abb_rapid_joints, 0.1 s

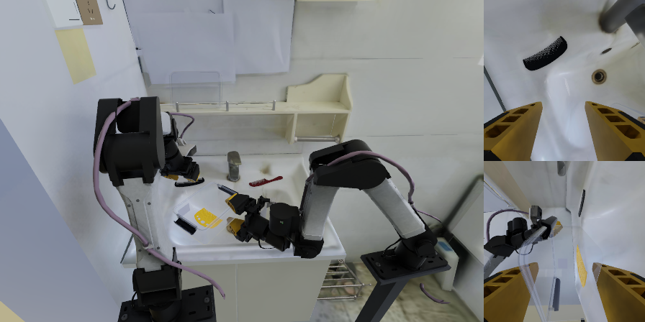R joints 74 133 45 87 32 90, 220 131 76, 75 66 -1, -1 -1 -100, 74. L joints -2 102 74 -46 11 22, 384 265 99, 28 -20 -94, -45 -89 6, 59. Camera -280 197 577, 82 -17 -54, -20 -98 0
T_ROB_R: MoveAbsJ [73.8,133.1,45.3,87.0,32.2,90.0], vmax, fine, tool0;
T_ROB_R: g_MoveTo 74.0;
T_ROB_L: MoveAbsJ [-2.2,101.6,73.8,-45.8,11.3,22.2], vmax, fine, tool0;
T_ROB_L: g_MoveTo 58.8;

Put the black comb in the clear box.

T_ROB_R: g_MoveTo 67.2;
T_ROB_L: MoveAbsJ [-0.4,109.0,74.2,-37.5,17.1,49.2], vmax, fine, tool0;
T_ROB_L: g_MoveTo 57.9;
